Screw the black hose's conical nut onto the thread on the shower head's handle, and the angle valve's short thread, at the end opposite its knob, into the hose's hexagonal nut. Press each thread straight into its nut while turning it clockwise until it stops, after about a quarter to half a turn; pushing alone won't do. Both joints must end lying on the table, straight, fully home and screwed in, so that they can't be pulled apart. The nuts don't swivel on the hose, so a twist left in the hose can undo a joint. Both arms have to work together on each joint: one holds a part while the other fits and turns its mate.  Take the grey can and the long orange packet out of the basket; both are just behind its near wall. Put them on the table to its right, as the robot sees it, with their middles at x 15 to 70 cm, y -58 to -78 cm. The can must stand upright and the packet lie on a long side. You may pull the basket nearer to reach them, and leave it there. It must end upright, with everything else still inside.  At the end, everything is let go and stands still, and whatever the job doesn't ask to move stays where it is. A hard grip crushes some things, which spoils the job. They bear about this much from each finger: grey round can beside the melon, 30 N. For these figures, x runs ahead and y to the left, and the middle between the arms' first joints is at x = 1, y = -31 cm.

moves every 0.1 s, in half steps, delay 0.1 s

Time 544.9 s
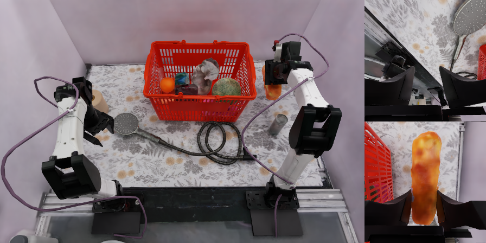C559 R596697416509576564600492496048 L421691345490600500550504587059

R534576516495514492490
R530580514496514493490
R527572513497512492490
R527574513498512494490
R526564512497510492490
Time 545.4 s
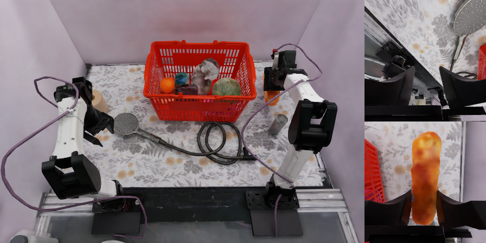C559 R598710417513578561599491491048 L421691345490600500550504587059

R521558510498508494490
R518548510500506493490
R518546510500506493490
R519546507498506494490
R518544505498506494490
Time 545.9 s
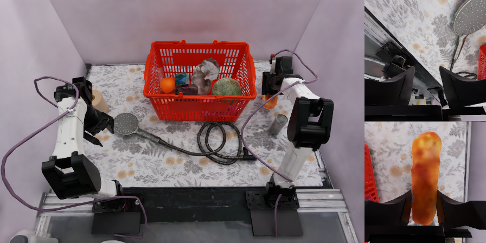C559 R599716417513578561599490491048 L421691345490600500550504587059

R517540504498506494490
R515538502498506494490
R517538504498506494490
R515540502496506493490
R515536502496506493490
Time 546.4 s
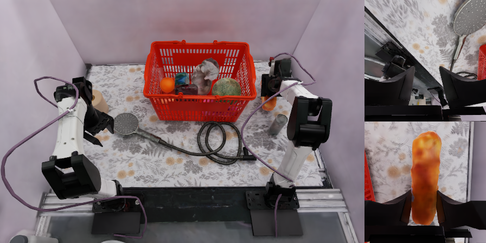C559 R599720418513577562599490491048 L421691345490600500550504587059

R514530500496506493490
R516524499496506493490
R516522499497506495490
R516522499497506495490
R516522499497506495490
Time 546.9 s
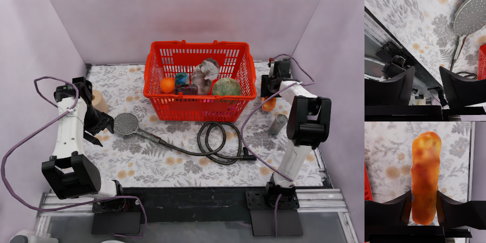C559 R599721418514577562599490490048 L421691345490600500550504587059

R512522497495506496490
R510516496495504496490
R506508498
hold
hold
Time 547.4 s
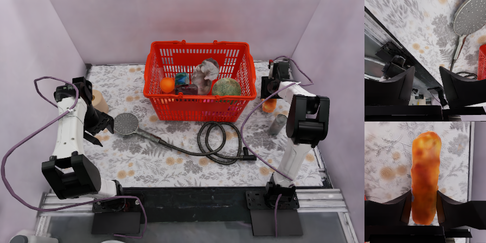C559 R601724418517578560598487488048 L421691345490600500550504587059

hold
hold
R499498498500500500526
R500498500500500500526
R500498500500500500521
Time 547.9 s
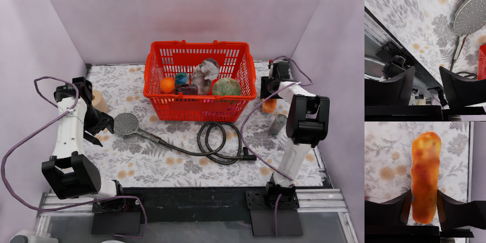C559 R601724418518578560598487488062 L421691345490600500550504587059

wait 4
R498484497
R498470494
R499442484
R499412477
R496380460
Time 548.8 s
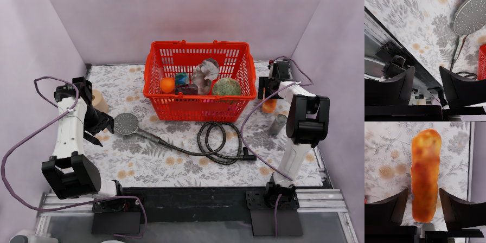C559 R601723416517580558598487488073 L421691345490600500550504587059

R494358449
R491354425
R489362408
R487372394
R488376387494498502500
